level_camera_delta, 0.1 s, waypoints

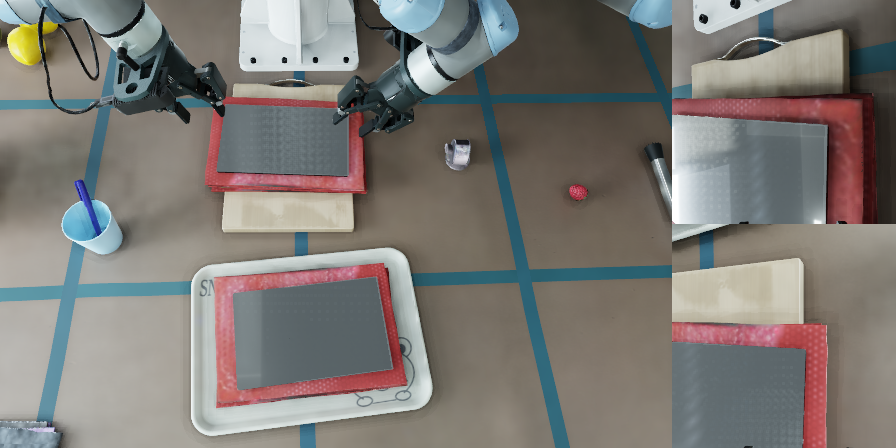R -198 681 516, 32 95 0, -95 32 0, 66. L 58 710 523, -59 80 0, 80 59 -1, 61. Camera 799, 4 91 41, 100 -5 0

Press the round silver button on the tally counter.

R504514500500499503499 L506490498500500486440
